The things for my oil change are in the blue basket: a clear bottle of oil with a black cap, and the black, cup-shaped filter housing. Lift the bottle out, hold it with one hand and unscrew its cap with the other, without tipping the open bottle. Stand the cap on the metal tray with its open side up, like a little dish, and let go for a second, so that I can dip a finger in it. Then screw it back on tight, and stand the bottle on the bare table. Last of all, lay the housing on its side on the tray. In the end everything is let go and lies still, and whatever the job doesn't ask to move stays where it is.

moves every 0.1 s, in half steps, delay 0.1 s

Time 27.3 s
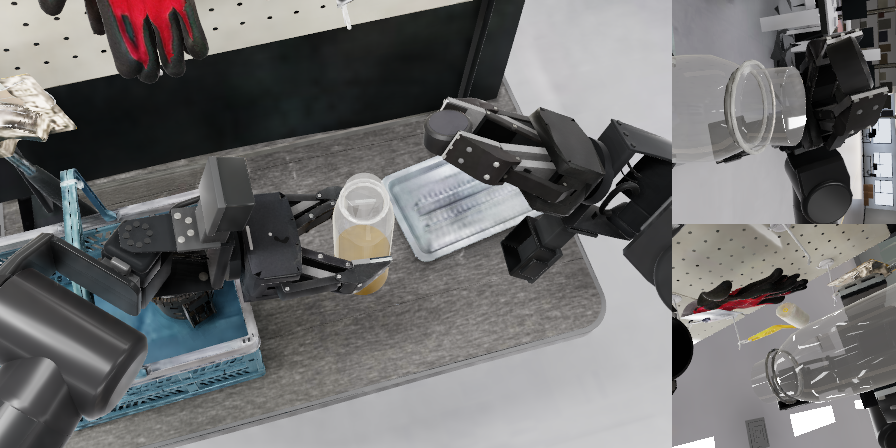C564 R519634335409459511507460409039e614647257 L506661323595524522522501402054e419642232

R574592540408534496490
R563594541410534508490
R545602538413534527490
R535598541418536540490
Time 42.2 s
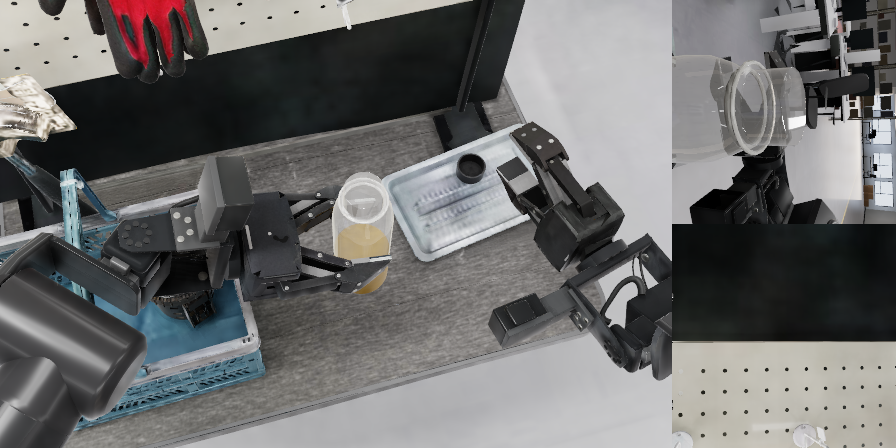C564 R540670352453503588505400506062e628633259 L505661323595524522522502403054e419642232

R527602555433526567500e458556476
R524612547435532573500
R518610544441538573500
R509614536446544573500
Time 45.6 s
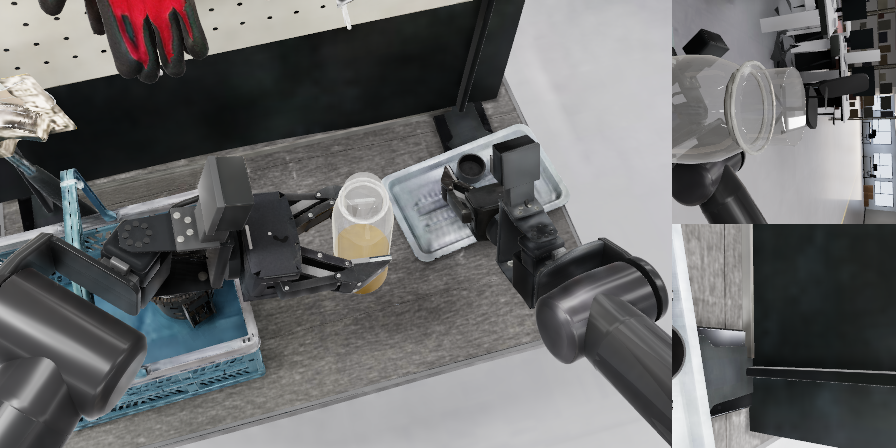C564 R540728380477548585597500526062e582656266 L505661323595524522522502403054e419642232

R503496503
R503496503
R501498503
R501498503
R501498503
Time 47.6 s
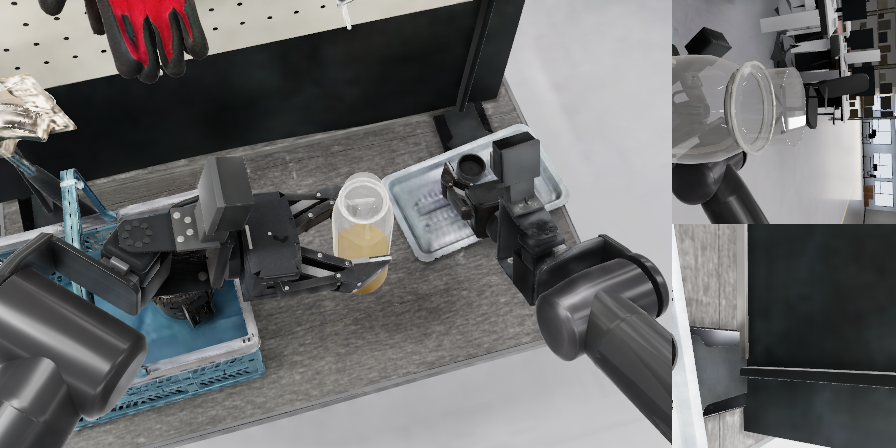C564 R540727380477547585597499526062e582655266 L505661323595524522522502403054e419642232

R501498503
R501496503
R501496503
R501496503
R503498503
R503498503
R501496503
R501494503
R501496503
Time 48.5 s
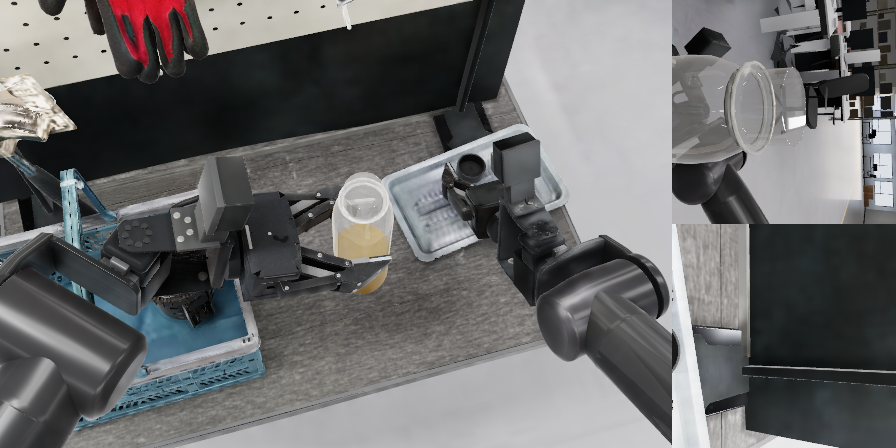C564 R540727380477547585597499526062e582655266 L505661323595524522522502403054e419642232

R504500502
hold
hold
R501496503
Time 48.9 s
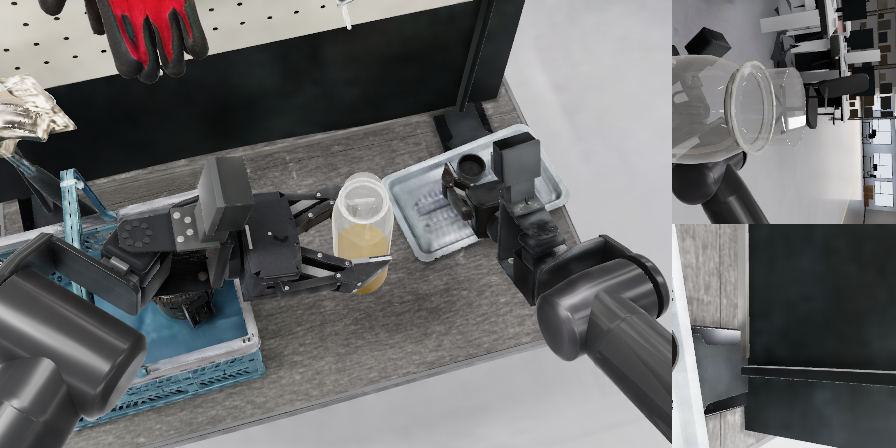C564 R540727380477547585597499526062e582655266 L505661323595524522522502403054e419642232

R501496503
R501498503500500500460
R501498503500500500460
R501498503500500500460
R501498503500500500463
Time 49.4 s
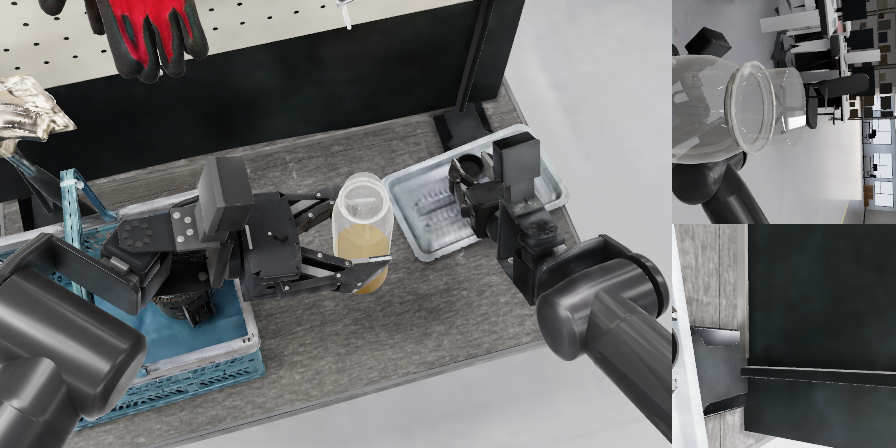C564 R540727380477547585597499526038e582655266 L505661323595524522522502403054e419642232

R501498503502500501463
R501498503502500501463
hold
hold
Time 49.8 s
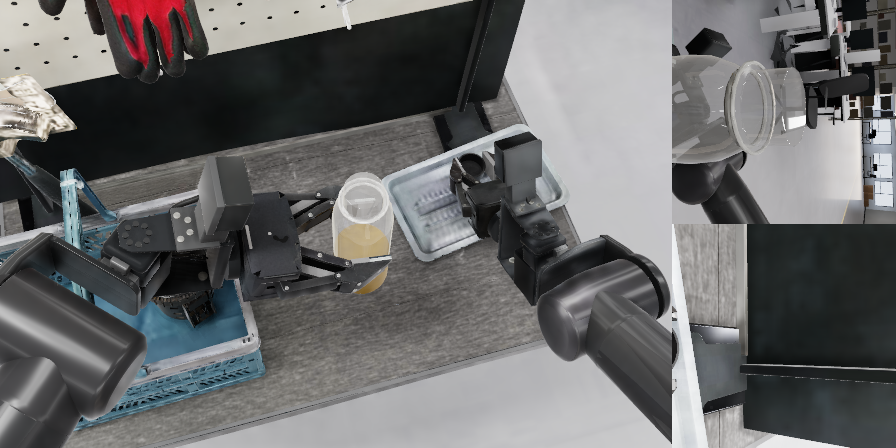C564 R541727381477547585597499526038e582655266 L505661323595524522522502403054e419642232

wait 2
R501488498
R502478496
R506454490501498498490
R511436485502498496490
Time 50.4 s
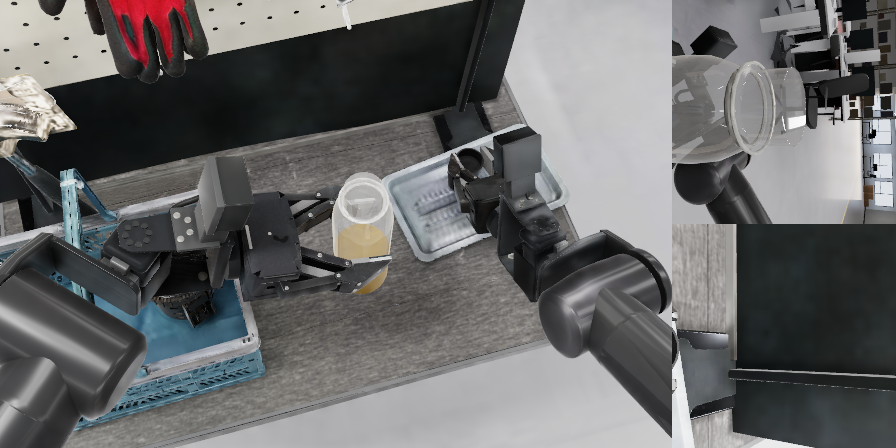C564 R540723380477547585596499527038e586655265 L505661323595524522522502403054e419642232

R512414472520480472490
R511406457535464447490
R511414442541456433490
R509414441547452429490
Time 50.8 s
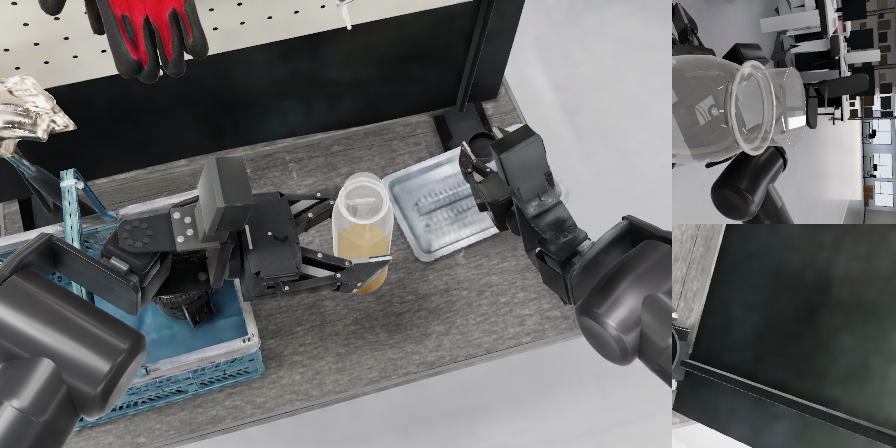C564 R541704375473537589586469540038e602652260 L505661323595524522522502403054e419642232

R503414441550456428490
R503412441554462427490
R491404438560468430490
R486402440563472431490
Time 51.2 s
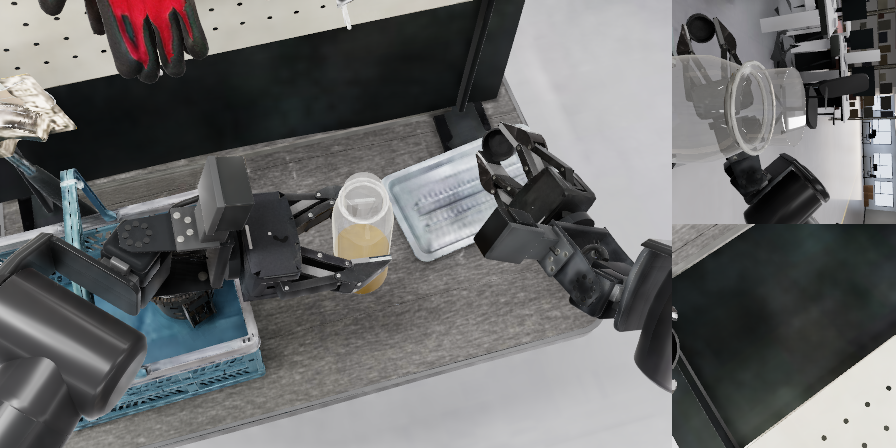C564 R541685363461519590541416535038e620641261 L505661323595524522522502403054e419642232

R475398440566476435490
R477396441569478438490
R472398438569478438490
R475400440570480436490
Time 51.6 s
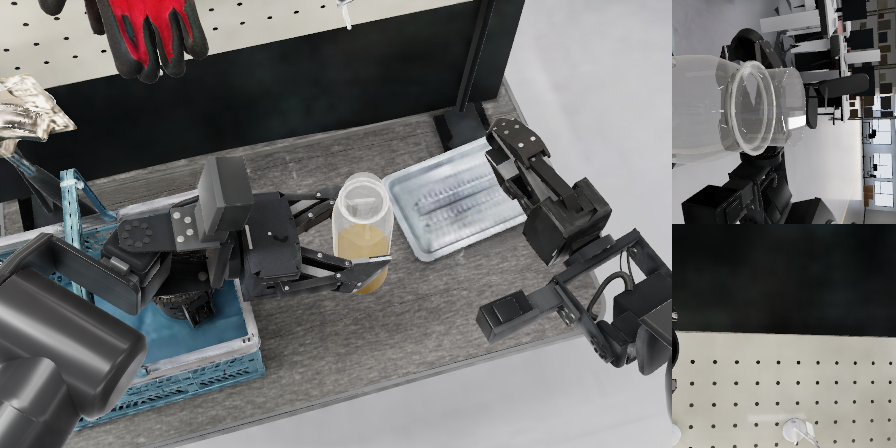C564 R536662350448494586491401488038e628632263 L505661323595524522522502403054e419642232

R466408440569488444490
R480446466543496470490
R472450462543496470490
R478456469537496474490
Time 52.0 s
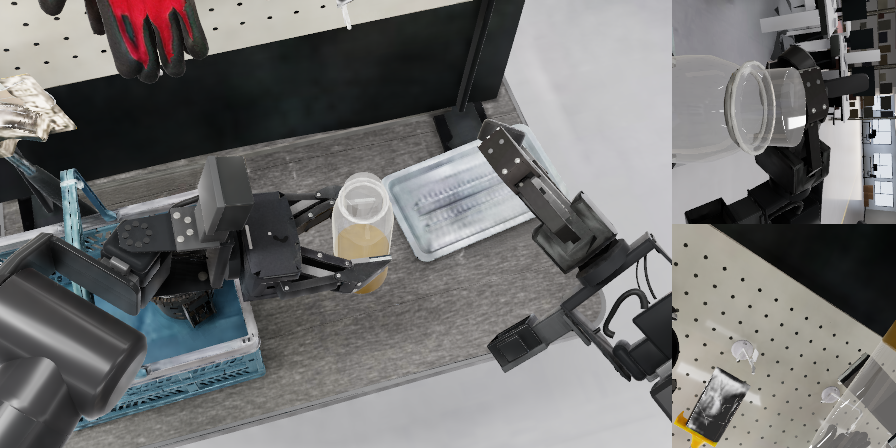C564 R529646340437480575462424447038e630627265 L505661323595524522522502403054e419642232

R465454464542502478490
R470464468537504483490
R454456455545502480490
R464464466537504483490
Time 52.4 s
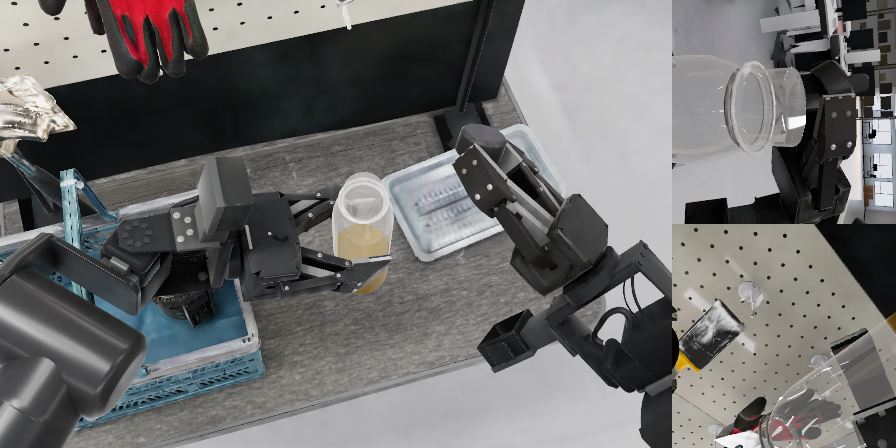C564 R522637331433469567450451428038e628629266 L505661323595524522522502403054e419642232

R450456464544504484490e480524502
R426442443565506473490
R424464468550506484490
R429488503527504492490
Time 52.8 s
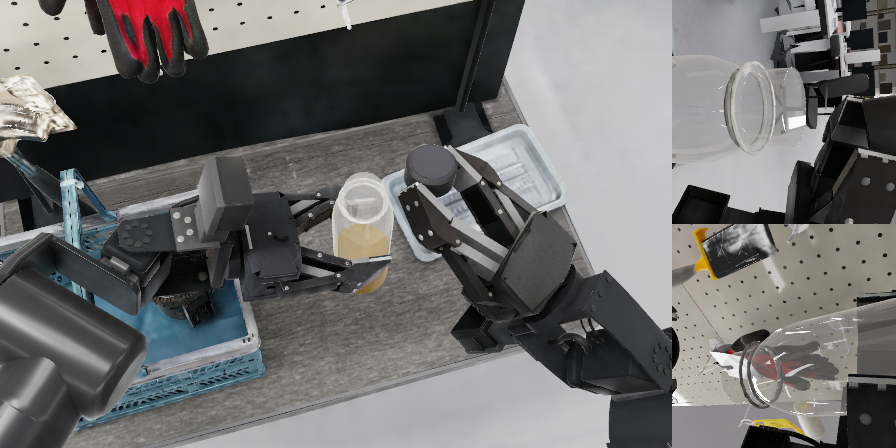C564 R510629321429457555443490419038e624633268 L505661323595524522522502403054e419642232

R444502515514502497490
R459504515508500501490
R479508509
R493504501
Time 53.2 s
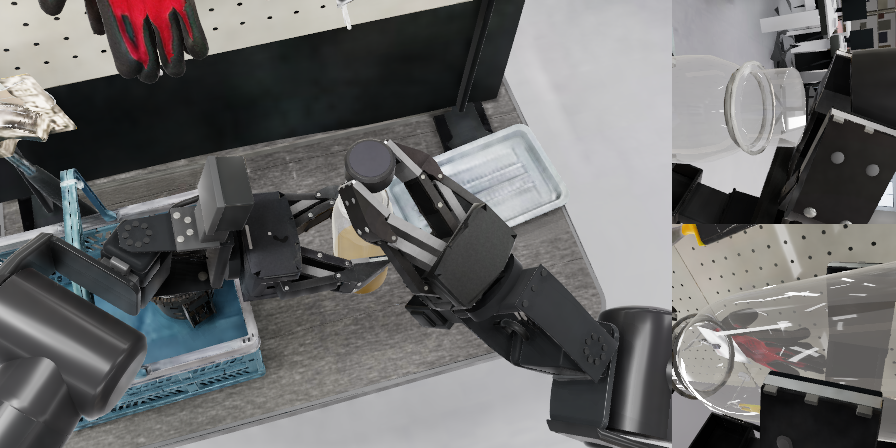C564 R500630324428454552441500419038e615639271 L505661323595524522522502403054e419642232

hold
hold
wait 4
R501506498
R502510496
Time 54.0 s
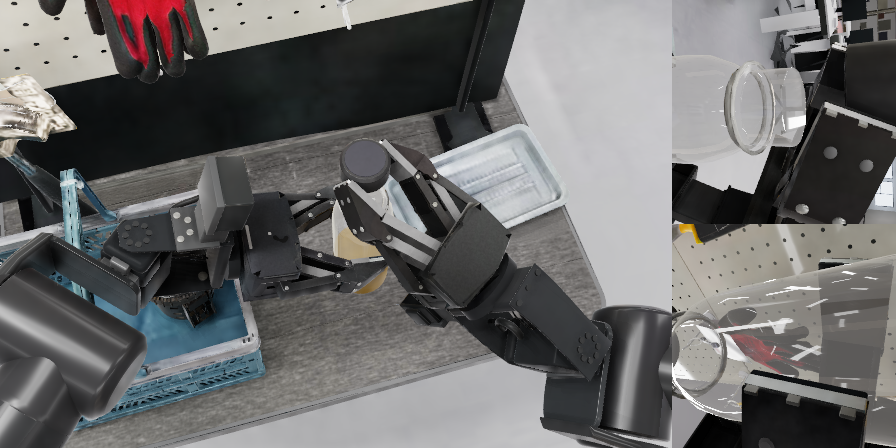C564 R499630324428453551442501419038e614640271 L505661323595524522522502403054e419642232

R500520494
R499528491
R500528496
R499522497
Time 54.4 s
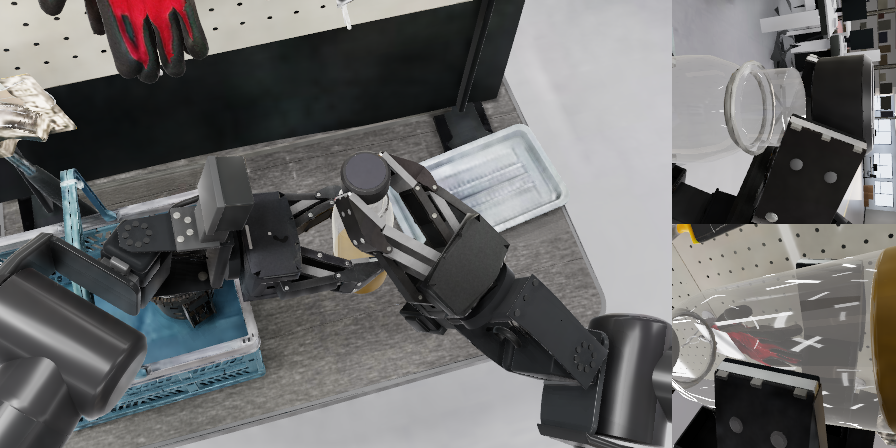C564 R499634323428453551442501419038e613641270 L505661323595524522522502403054e419642232

R498512499
R498510499
R500506500
hold
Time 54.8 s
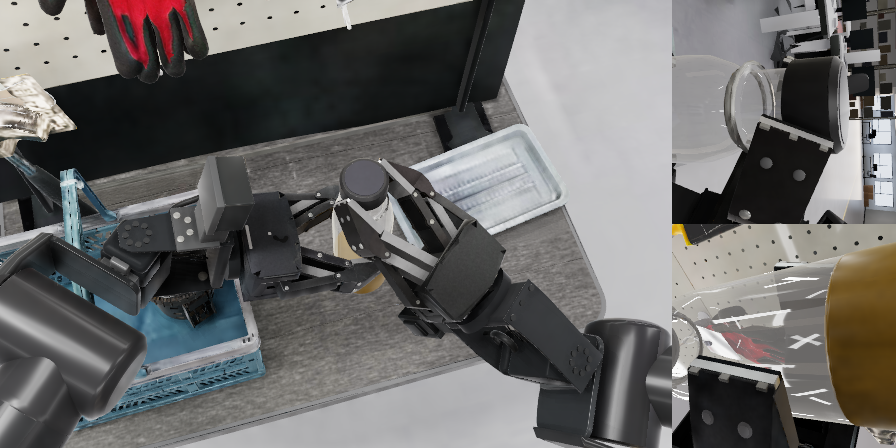C564 R499636323428453551442501419038e612642269 L505661323595524522522502403054e419642232

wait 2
R501502498498500499519
R501500498498500499519
R500500500500500500516
R501502503500502500505
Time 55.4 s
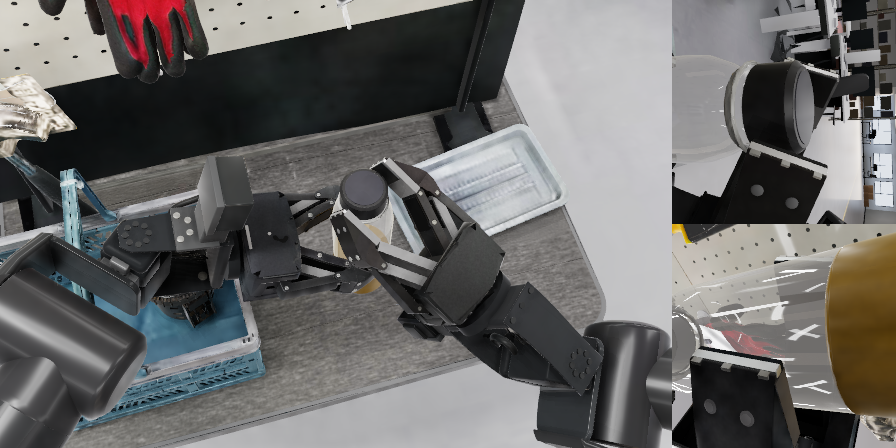C564 R499636322428453551442500419053e612642269 L505661323595524522522502403054e419642232

hold
hold
hold
R502498501500490500500
R500498500500482500500
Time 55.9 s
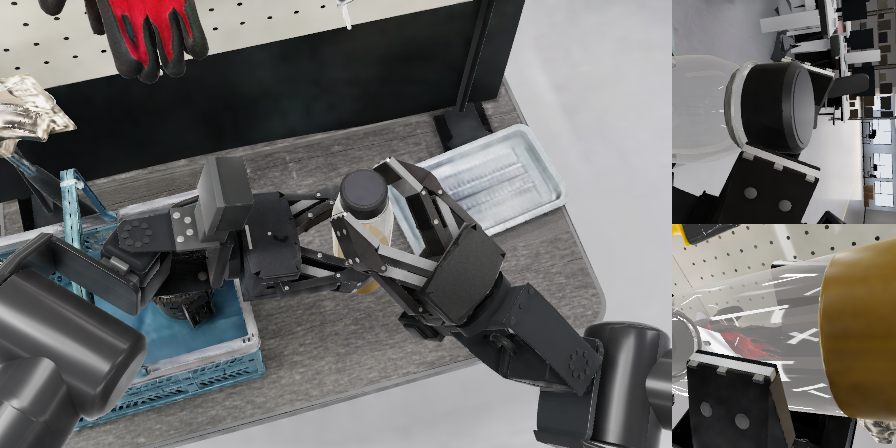C564 R499636322428453551443500418055e612642270 L505661323595524522522502403054e419642232

R504498506501464498500
R504496506501448498500
R506492511504444500500
R503490508504440500500
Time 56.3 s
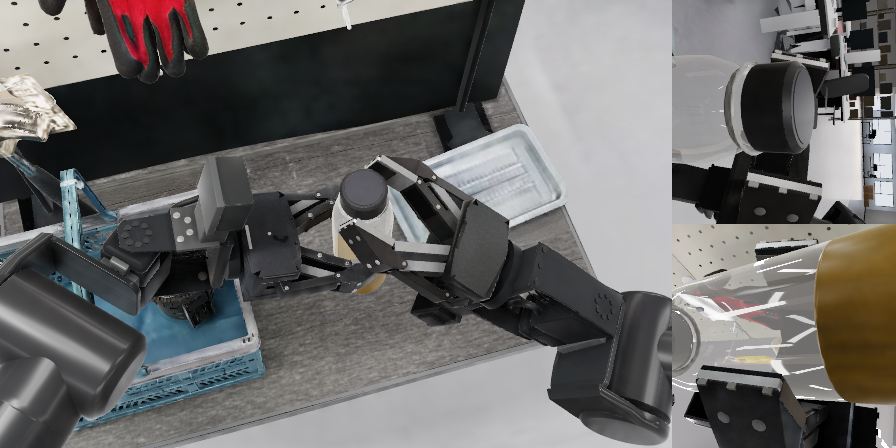C564 R499636321415454526471499404055e613638274 L505661323595524522522502403054e419642232

R503490508503450499500
R501490509502458501500
R500494506502472501500
R498494506503484499500
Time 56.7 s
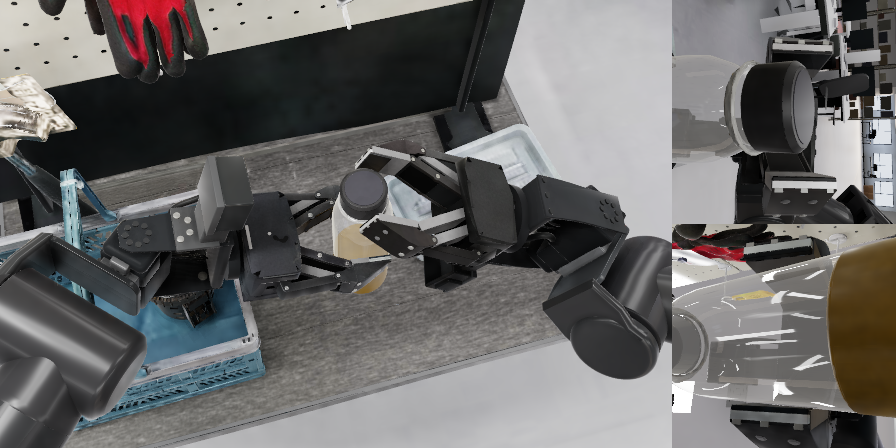C564 R500636322412453494507499400055e610634281 L505661323595524522522502403054e419642232

R498496504500492500500
R500496504
hold
hold
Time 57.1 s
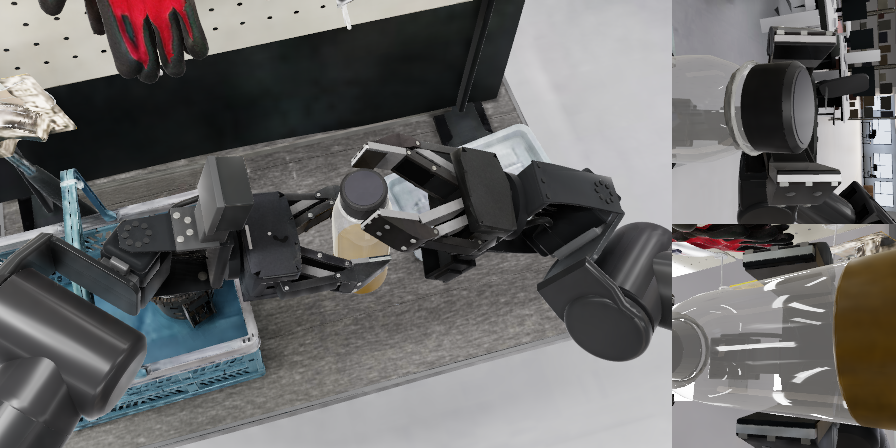C564 R500635322412453489512500401055e608634282 L505661323595524522522502403054e419642232

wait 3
R499498502502500501460
R499498502502500501460
R500498500500500500460
R499498502500500500464
